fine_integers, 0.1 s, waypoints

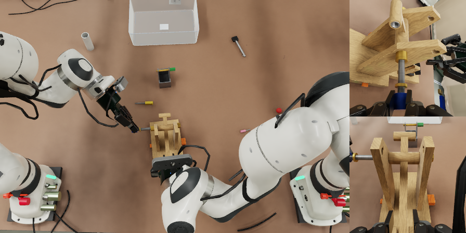R 66 18 142, 75 10 -65, 13 -99 0, 30. L 173 148 162, -58 -62 -53, -64 -6 77, 20. Camera -239 -15 1154, 42 1 -91, 0 -100 -1
6572,1797,14191,-27959,-1887,-12886,3034,17339,14794,16197,17653,-12039,-1866,2010

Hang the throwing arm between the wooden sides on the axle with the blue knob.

6572,1797,14192,-27977,-1903,-12791,3116,17761,13263,15970,17532,-12266,-1855,0
